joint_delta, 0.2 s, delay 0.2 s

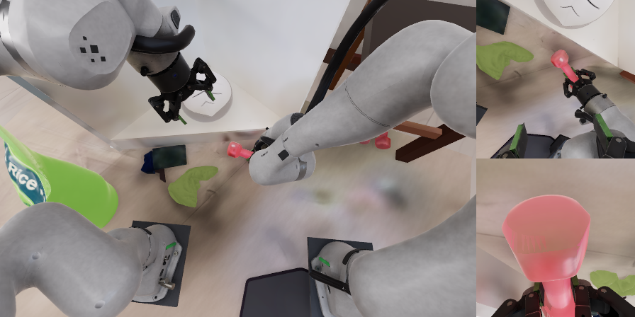R joints -1 33 34 -150 9 193 125, 370 2 81, 10 35 -93, -96 29 0, 36. L joints -26 -37 6 -151 -7 120 -61, 345 146 418, 4 -20 -98, 70 -69 17, 87. Camera 63 7 824, 36 6 -93, 9 -100 -3

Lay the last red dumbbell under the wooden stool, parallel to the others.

R495497502498499501500464 L500500500500500500500499
